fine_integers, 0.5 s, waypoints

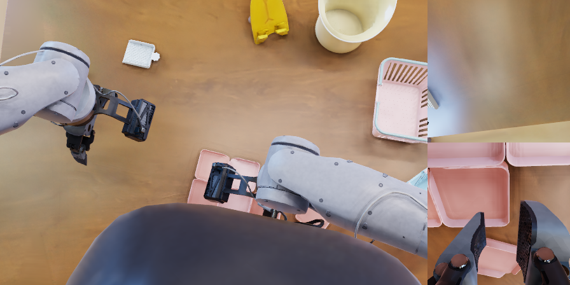R 323 -64 37, 0 0 -100, 100 -2 0, 24. L 361 293 83, 0 1 -100, -100 0 0, 120. Camera 171 13 1010, 23 6 -97, 24 -97 0
32261,-6381,3681,-22428,-21955,5,2354,36147,29331,8276,-22248,22159,117,12007

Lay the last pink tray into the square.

33948,-16278,5456,-26243,-17310,-86,2378,36175,29306,8300,-22334,22201,67,12018
